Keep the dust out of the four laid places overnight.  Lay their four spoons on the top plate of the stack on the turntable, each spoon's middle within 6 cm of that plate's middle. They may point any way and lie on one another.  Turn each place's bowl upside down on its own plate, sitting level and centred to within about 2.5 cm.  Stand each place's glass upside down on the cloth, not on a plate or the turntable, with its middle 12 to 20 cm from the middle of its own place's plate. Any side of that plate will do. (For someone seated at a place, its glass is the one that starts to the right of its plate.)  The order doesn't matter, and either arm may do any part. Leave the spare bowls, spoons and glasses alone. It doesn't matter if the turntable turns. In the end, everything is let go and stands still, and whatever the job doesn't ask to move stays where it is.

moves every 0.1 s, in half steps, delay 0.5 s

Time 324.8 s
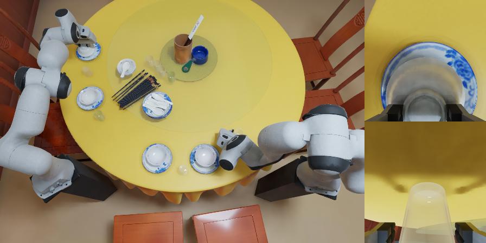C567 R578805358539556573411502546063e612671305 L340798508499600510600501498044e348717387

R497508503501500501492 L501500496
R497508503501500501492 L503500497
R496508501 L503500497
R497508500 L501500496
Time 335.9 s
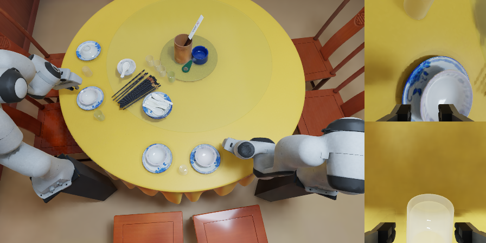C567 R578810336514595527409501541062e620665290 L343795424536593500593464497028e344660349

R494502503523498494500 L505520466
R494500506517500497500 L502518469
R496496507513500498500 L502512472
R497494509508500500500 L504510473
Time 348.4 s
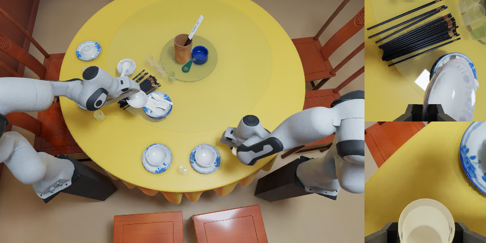C567 R572803333496598480409505540047e629659311 L431764390527596511592471526004e349650319

R476482519473498522490 L579510485503490494497
R475486517472500523490 L582512485504490493497
R472488517468500525490 L593514482504488493497
R473490519476500522490 L576512485504490493497
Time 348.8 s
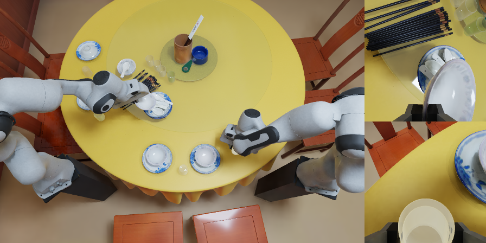C567 R571802332491594466408505540047e630659314 L442764387527595513591470529004e354652321

R473492522475500523490 L579516488504490493497
R471492519473500524490 L580518489503490491497
R471492519468500527490 L590520487503488491497
R472490520476500524490 L575516492503492491497
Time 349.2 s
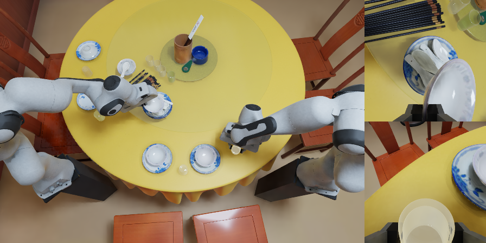C567 R570802332486588454408506539047e630660318 L453766383528595515589469533004e359654324

R472492523476502524490 L579522490503492491497
R471494522475502526490 L582526490503490491497
R471494519472502529490 L590530487504488490497
R472494523479502524490 L575524492503490491497
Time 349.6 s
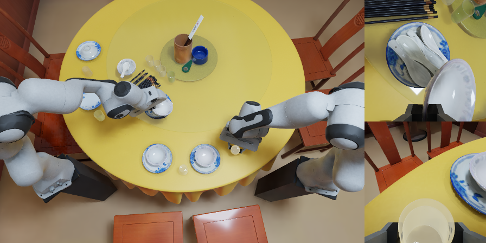C567 R569802332482580442408507538047e628662322 L464768379529594517587467536004e366657326

R473496524483504523490 L576532490504492490497
R473496524486504523490 L578538492504492490497
R473496522486504523490 L585544493504490487497
R473494522490504521490 L569534495503492489497
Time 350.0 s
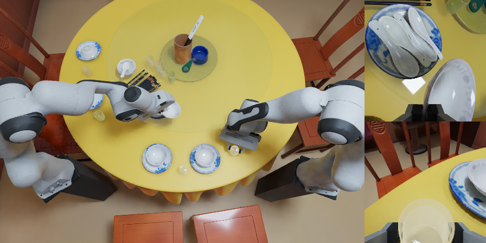C567 R568804331478570432408507537047e625665326 L474771376530593518585465539004e374661327

R475492523495504520490 L566544498503492489497
R476490524496504518490 L561548501503492489497
R478486523497502517490 L555550503503492489497
R478486523499504518490 L551546502503492489497
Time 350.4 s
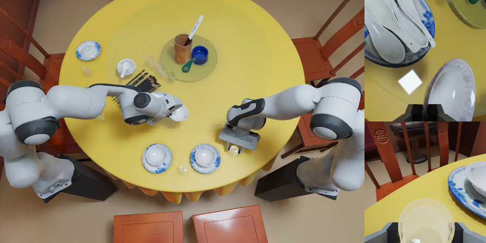C567 R568806332475564427407507537047e623668330 L483776374532593520583463541004e381665327

R478484523500504517490 L541542504503492491497
R479484524500504517490 L534534505503494491497
R479484524500504517490 L527526507503494491497
R479484524500504517490 L523518508501496493497
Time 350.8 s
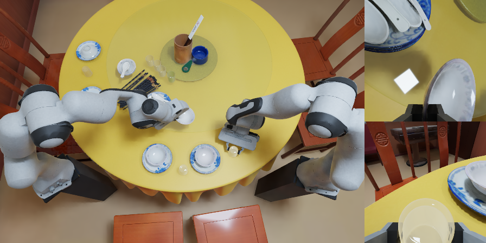C567 R568808331474560424407507537047e621671332 L493784372534591521580460544004e390673327

R483486520500502514490 L518514507501496493497
R489488514500502508490 L517510505500496492497
R494492506 L516506504500496492497
R497496500 L513506504501496493497
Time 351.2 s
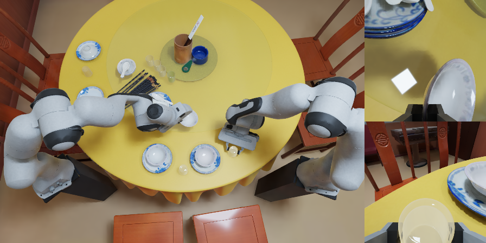C567 R567808332473559424407506537047e621671333 L497791371535591523579458546004e396679327

R501498496 L513508504501496493497
R501498496 L511504503501496493497
L511500503501496493497
R501498499500500500520 L510498504500496494525
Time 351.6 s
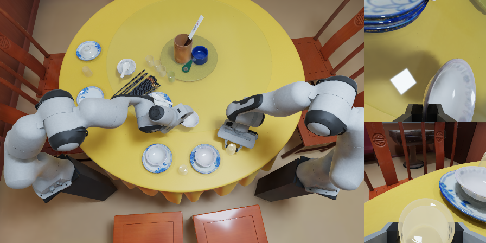C567 R565806335468558425408500539047e622671334 L498795371536590523578457546004e398682327

R503498500501500499520 L509496503500496494525
R503498500501500499516 L509496503500496494521
L506498503500496494500
L506498503
